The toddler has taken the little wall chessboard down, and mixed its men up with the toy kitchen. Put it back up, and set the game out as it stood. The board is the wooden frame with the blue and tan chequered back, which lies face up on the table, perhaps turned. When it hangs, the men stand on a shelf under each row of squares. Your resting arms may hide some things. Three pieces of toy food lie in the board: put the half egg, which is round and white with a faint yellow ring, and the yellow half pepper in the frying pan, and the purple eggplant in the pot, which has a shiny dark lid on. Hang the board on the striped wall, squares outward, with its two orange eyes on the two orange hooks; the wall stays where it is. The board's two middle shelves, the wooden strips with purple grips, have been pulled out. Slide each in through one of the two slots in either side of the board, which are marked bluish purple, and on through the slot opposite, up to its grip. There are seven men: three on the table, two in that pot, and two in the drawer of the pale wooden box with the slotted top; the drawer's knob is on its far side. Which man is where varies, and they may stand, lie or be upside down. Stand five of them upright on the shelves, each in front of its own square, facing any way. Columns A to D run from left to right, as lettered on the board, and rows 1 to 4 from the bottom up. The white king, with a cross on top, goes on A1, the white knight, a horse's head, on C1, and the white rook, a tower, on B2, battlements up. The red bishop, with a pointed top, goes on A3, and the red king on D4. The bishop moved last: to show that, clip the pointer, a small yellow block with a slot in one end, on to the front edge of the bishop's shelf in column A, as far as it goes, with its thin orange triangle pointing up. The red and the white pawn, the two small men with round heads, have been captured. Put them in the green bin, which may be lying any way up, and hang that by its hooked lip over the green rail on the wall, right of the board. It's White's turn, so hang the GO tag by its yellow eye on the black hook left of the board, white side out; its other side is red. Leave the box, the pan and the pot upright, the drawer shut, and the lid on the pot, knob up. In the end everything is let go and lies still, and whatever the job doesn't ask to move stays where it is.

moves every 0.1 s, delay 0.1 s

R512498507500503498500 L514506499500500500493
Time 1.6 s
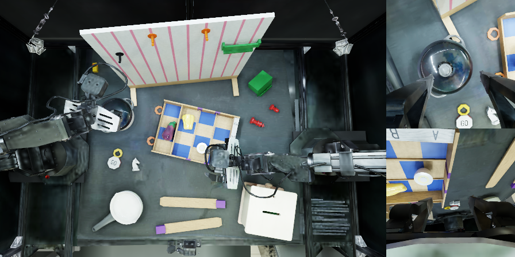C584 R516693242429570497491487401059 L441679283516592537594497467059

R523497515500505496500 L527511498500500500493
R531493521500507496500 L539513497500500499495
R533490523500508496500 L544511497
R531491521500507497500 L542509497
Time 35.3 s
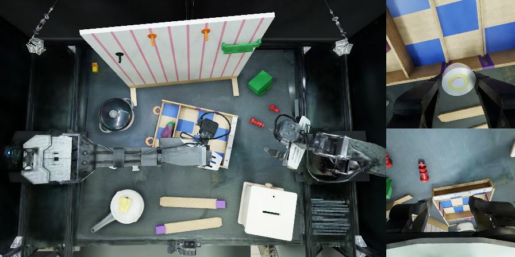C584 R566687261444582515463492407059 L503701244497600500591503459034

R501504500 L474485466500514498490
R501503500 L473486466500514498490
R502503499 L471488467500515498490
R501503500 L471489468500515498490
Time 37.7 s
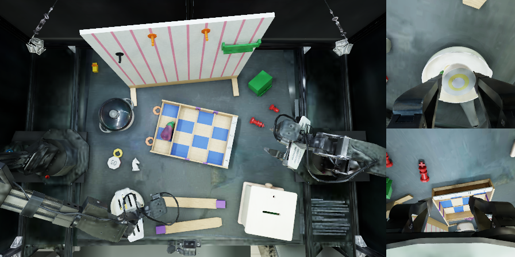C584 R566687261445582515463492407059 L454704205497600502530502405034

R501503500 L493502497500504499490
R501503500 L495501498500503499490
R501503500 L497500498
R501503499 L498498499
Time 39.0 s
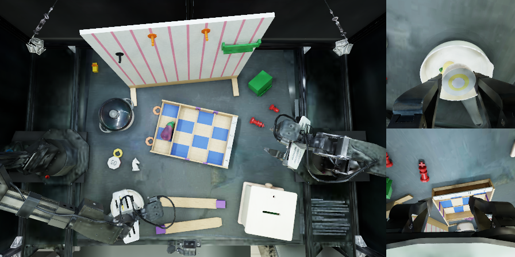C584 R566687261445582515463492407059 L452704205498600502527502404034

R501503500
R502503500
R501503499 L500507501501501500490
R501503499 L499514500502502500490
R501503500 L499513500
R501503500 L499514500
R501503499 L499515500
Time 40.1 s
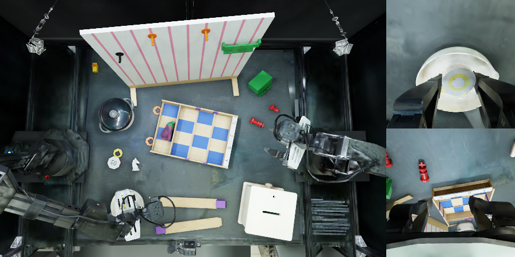C584 R566687261445582515463492408059 L453711204499600503524503403034

R502503499 L499510501
R501503500 L499511501
R501503500 L499511500
R501503499 L499508501
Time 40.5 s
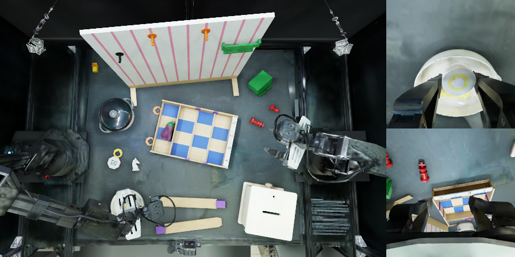C584 R566687261445582515463492407059 L453713204499600503524503403034

R501503499 L499505501
R501503500 L499504501
R501503500 L499504501
R501503500 L499504501
R501503499 L499503501
R501503499 L498503501
R501503500 L499503501
R501503500 L499503501
R501503500 L499503500
R501503499 L499503501
R502503499 L499503500
R501503500 L499503501
R501503500 L499503501
R501503499 L499503501501499501514
R501503500 L499503501501499501511
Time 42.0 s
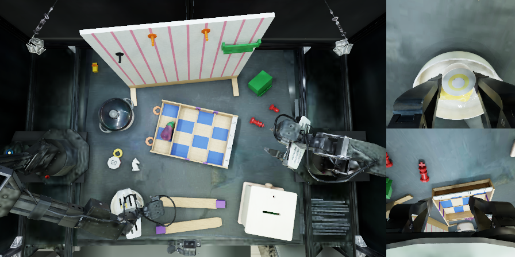C584 R566687261445582515463492407059 L453714205499600503524503403034

R501503500 L499503500501499501509
R501503500 L498503500
R501503500 L499503500
R501503499 L499503500
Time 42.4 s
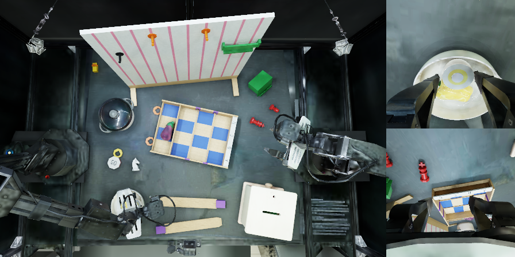C584 R566687261445582515463492407059 L452714205498600504525504403044

R501503500 L499502501
R501503499 L499503501
R501503499 L500502500
R501503500 L500502500
R501503500 L500502500
R501503500 L499503501
R501503500 L499502500
R501503499
R501503499
R501503500
R501503500
R501503500
R501503500
R501503499
R501503500
R501503500
R502504499 L500485500
R501503500 L501471500
R501503499 L500463508
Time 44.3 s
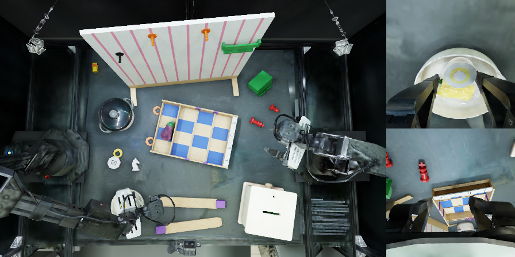C584 R566687261445582515463492408059 L451711205496600505525506403044

R501503500 L499461515
R501503500 L496471528
R501503500 L495480537498499498500
R501503499 L493488543
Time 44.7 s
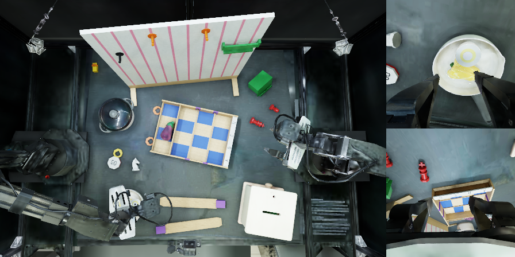C584 R566687261445582515463492408059 L450701212498600504524504403044

R501503499 L494493531
R501503500 L493495531
R501503500 L492494535
R501503500 L491492542
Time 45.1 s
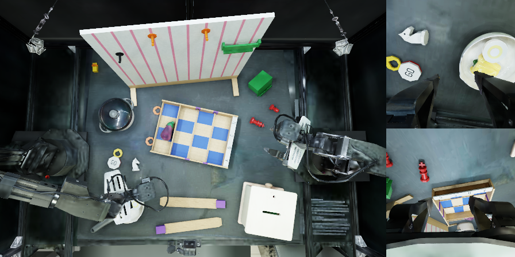C584 R566687261445582515463492407059 L447698223499600503524503403044

R501503499 L493495532
R502503499 L494496531499499500500
R501503500 L493495535
R501503499 L492494543
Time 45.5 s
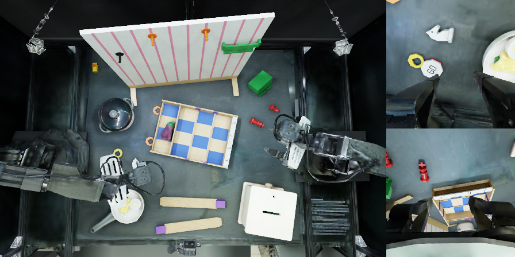C584 R566687261445582515463492407059 L445695234499600502524502403044

R501503499 L493496532
R502503500 L493497530
R501503500 L492496533
R501503499 L491495541499498500500
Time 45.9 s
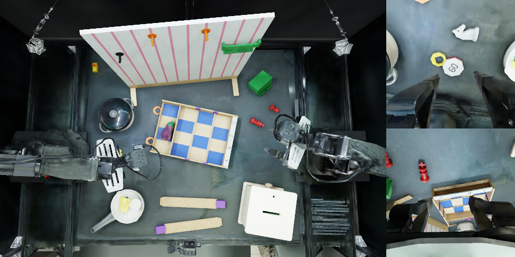C584 R566687261445582515463492407059 L443693245499600502524502403044

R501503500 L493497531
R501503500 L494497531
R501503500 L493497534
R501503499 L493495541
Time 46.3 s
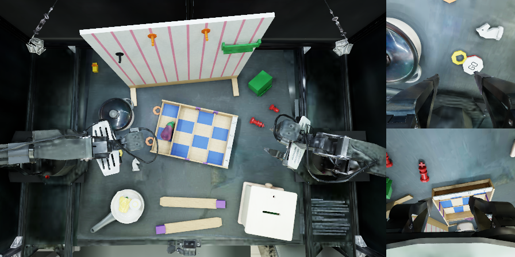C584 R566687261445582515463492407059 L441692257499600501525501403044

R501503499 L495496530
R501503500 L497494530
R501503500 L498494532
R501503499 L498493535
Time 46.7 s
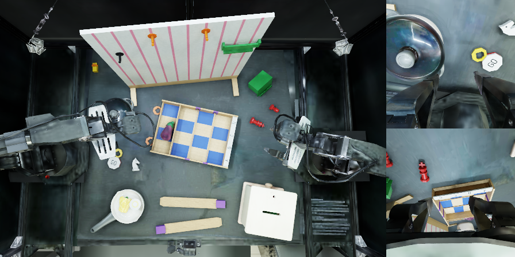C584 R566687261445582515463492407059 L438690268499600500525500403044

R501503500 L498495531
R501503500 L499497520
R501503500 L500497516
R501503499 L501497515
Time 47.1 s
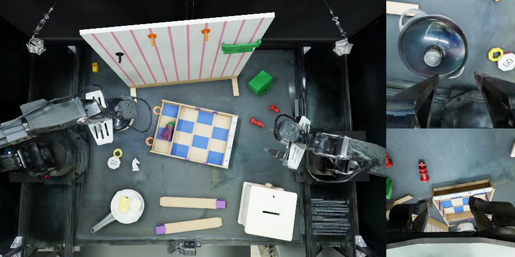C584 R566687261445582515463492407059 L437689275499600500526500403044

R501503499 L501497516
R501503500 L501498514
R501503499 L501498512
R501503500 L501498511
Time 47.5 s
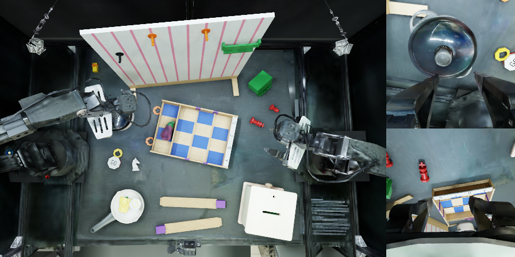C584 R566687261445582515463492407059 L436689279499600500526500403044

R501503499 L501498511
R502503500 L501498510
R501503500 L501498510
R501503499 L501498508
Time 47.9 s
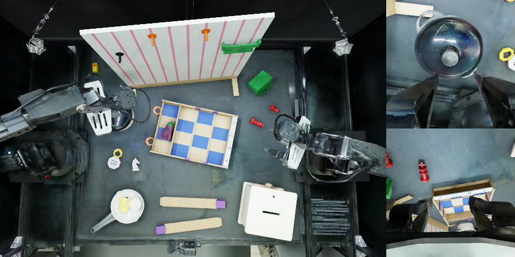C584 R566687261445582515463492407059 L436688282499600500526500403044

R501503500 L501499505
R501503500 L502499504
R501503500 L502499503
R501503499 L502499503
R502503500 L502499503
R501502500 L502499503
R501503500 L502499504
R501503499 L502499503
R501503499 L503499503
R501503500 L502499503
R501503500 L502499503
R501503500 L502499503
R501503499 L502507504
R501503499 L502515505
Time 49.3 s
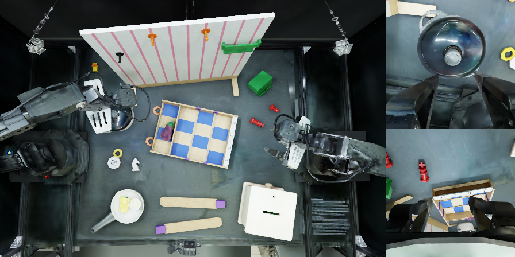C584 R566687261445582515463492408059 L436688283499600500526500403044

R501503499 L501514504
R501503500 L498515501
R501503499 L498516501
R501503500 L498516500
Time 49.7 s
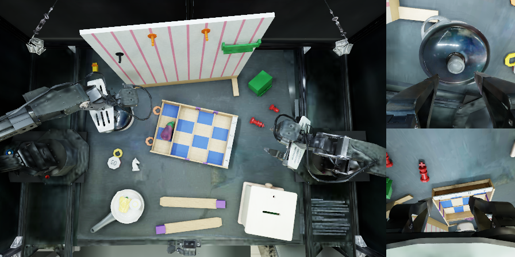C584 R566687261445582515463492407059 L437693284500600500526500403044

R501503500 L497511500
R501503500 L497510500
R501503500 L497510500
R501503499 L497511499
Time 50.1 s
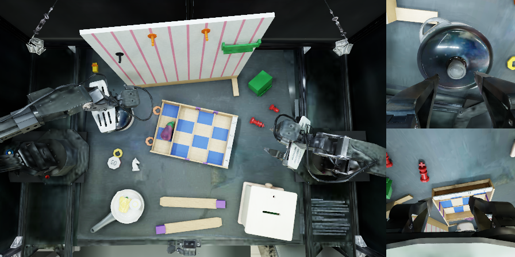C584 R566687261445582515463492408059 L437695284500600500526500403044

R501503499 L497511499
R501503500 L497511499
R501503499 L497509500
R502503500 L497507500
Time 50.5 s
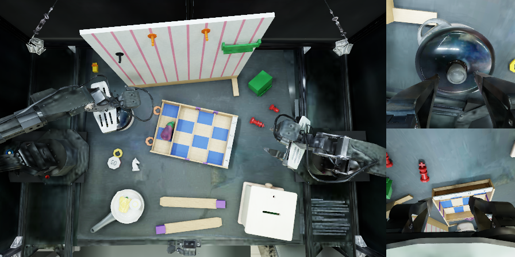C584 R566687261445582515463492407059 L437698284500600500526500403044

R502503500 L497505500
R501502500 L497504499
R501502500 L497503499
R501502500 L497503499
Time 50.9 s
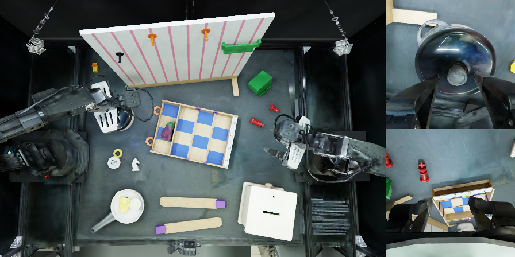C584 R566687261445582515463492407059 L437698284500600500526500403044

R501502500 L497503499
R502503500 L496503499
R502503500 L497503499
R501502500 L497503499
R502503500 L497503499
R501502500 L497503499
R501502500 L497503499
R502503500 L497503499
R502503500 L496504499
R501502500 L495505498
R501502500 L496504499500500500460
R502503500 L498502500500499500460
R501502500 L499501500500500500471
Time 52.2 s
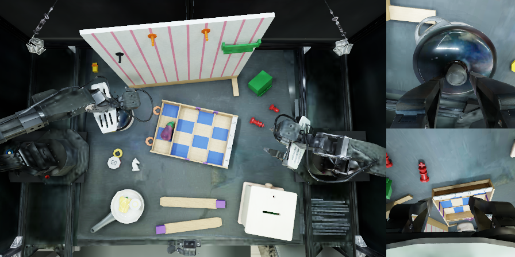C584 R566687261445582515463492407059 L436699283499600500526500403024

R501503499 L499501500500500500477
R501503500 L499501500500500500477
R501502500 L499501500500500500477
R501502499
R501503499
R501503499
R501502500
R501502500
R501502500
R501502499
R501502500
R501502500
R501502500
R501502500
R502503500
R501502500
R501502500 L501485497
R501502500 L502470495
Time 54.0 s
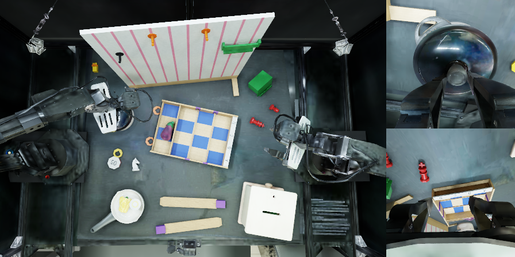C584 R566687261445582515463492407059 L435699283499600500526500403024

R501502500 L511465486
R501502500 L521468476
R502503500 L527472469501502498490
R501502500 L520480478501502498490
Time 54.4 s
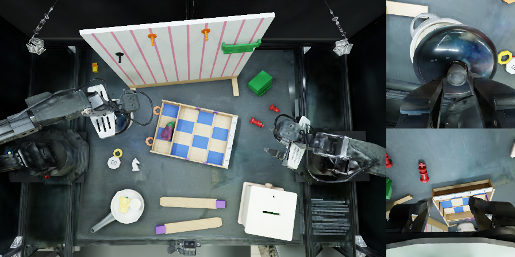C584 R567687261445582515463492407059 L439690276497600499527500404024

L520483478500502497490
L524483475500501497490
L529482468501502497490
L523486475
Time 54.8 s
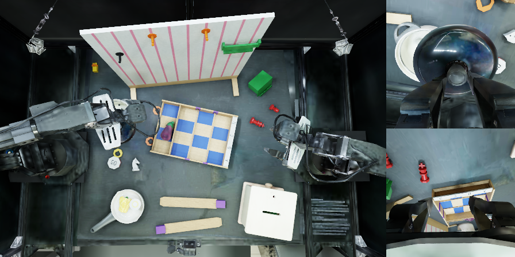C584 R567687261445582515463492407059 L445686268498600499526500403024

L523488475
L525489472
L529489465
L523491474500502498490
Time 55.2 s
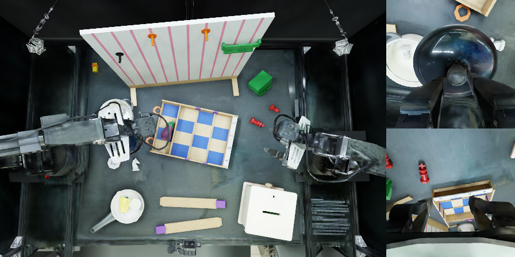C584 R567687261445582515463492408059 L452684259498600499526500403024

L523495475
L526497472500501498490
L529499464500502497490
L523498471500503497490
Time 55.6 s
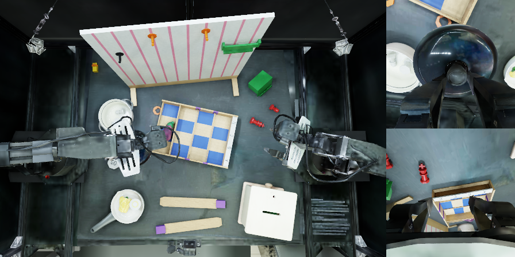C584 R567687261445582515463492408059 L459685250497600499525500403024

L522502474499502497490
L524507473
L527512467500501498490
L521506474500502497490
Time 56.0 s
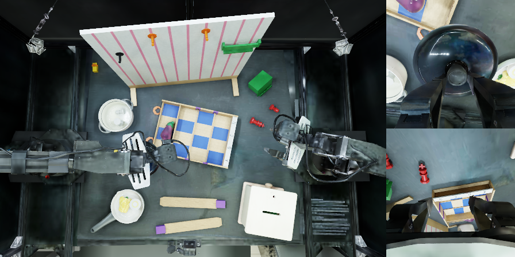C584 R567687261445582515463492408059 L465689242497600499524500403024

L519511476500502497490
L518515479500501497490
L519517478499502497490
L517513479499502497490
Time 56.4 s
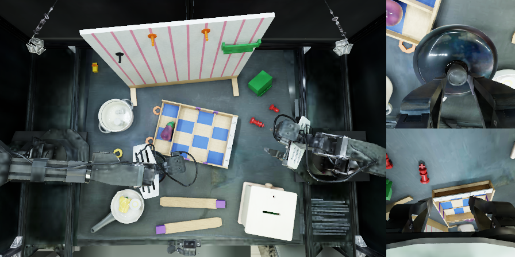C584 R567687261445582515463492408059 L469696236497600499522500402024

L513506485500501497490
L511504488500501497490
L510504490500501497490
L510505491500501497490
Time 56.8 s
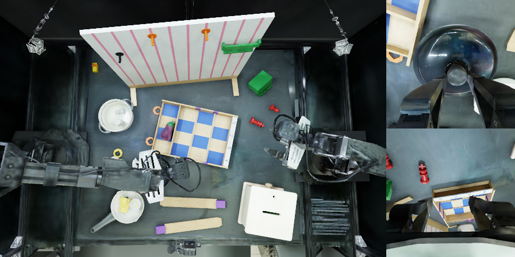C584 R567687261445582515463492408059 L471700233497600499521499402024

L509504492500501497490
L507502492500501497490
L506501493
L505502493
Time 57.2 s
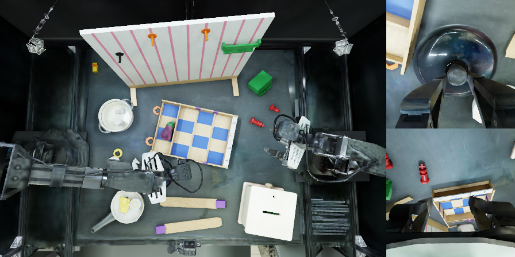C584 R567687261445582515463492408059 L473703232499600499521499402024

L504503493
L504503494
L503500494
L502498495
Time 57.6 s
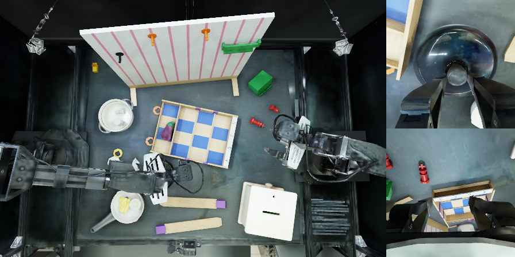C584 R567687261445582515463492408059 L474705231499600499521499402024

L502497496
L502497496
L501496496
L501496496
L501496496
L502496497
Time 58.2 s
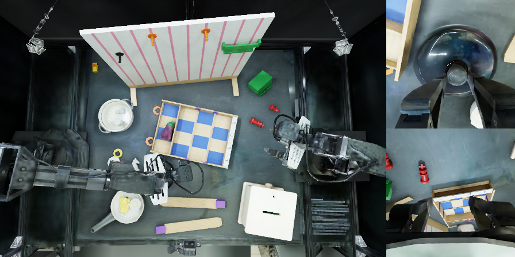C584 R567687261445582515463492408059 L474705231499600499521499402024

L502496497
L502496498
L502496499
L502496499
L502497498
L502497498
L502496498
L502496498
L502496499
L502504498
L502509498
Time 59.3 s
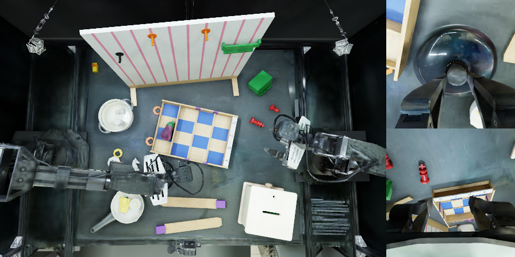C584 R567687261445582515463492408059 L474705230500600499521499402024

L501514498
L500512498
L500510499
L500508499
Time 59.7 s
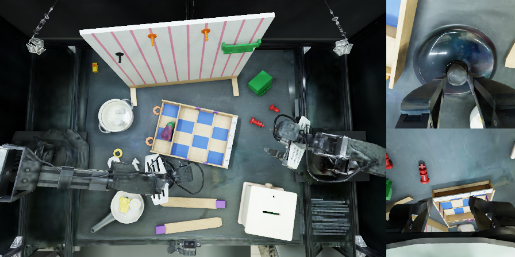C584 R567687261445582515463492408059 L475709230500600499521499402024

L499509499
L499509499
L500508499
L499509499
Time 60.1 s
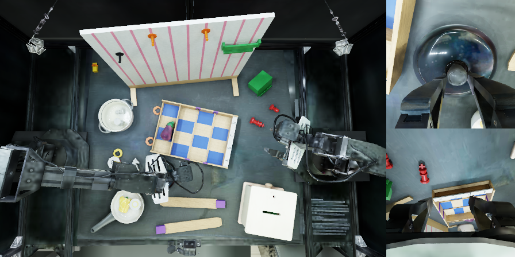C584 R567687261445582515463492408059 L475712230500600499521499402024

L499506499
L499504499
L500502499
L499502499
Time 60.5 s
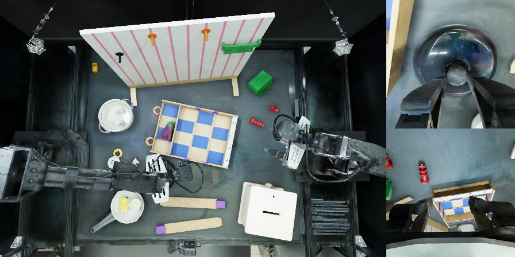C584 R567687261445582515463492408059 L475713230500600499521499402024

L500502499
L499502499
L500502499
L499502499
L499502499
L499502499
hold
hold
L499502499
hold
hold
L500501499499501500523
L500501499499500500523
L499501499500500500519
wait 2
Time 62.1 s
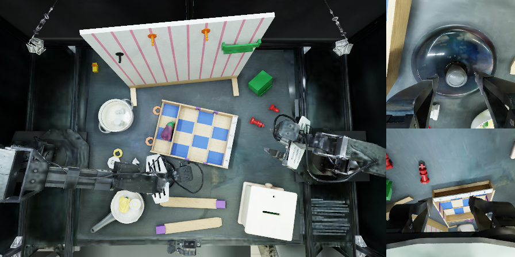C584 R567687261445582515463492408059 L474714229500600498521498402046

L500498501
L500498501
L500498501
L500498501
L500498501
L500498501
L500498501
L500498501
L500498500
L500498501
L500498501
L500498501
L500498501
L500498501
L500498501
L500484501
L500471501
L498460505500498498500
